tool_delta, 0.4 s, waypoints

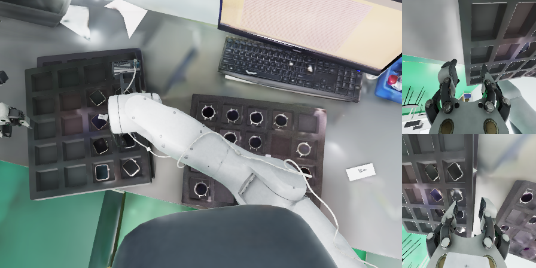R -171 868 286, -17 92 35, 98 12 16, 50. L -489 872 236, 17 98 -5, 97 -16 16, 51. Camera 994, 0 97 24, 100 0 0

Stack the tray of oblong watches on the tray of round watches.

R478499544500500500501 L502494548500500500499
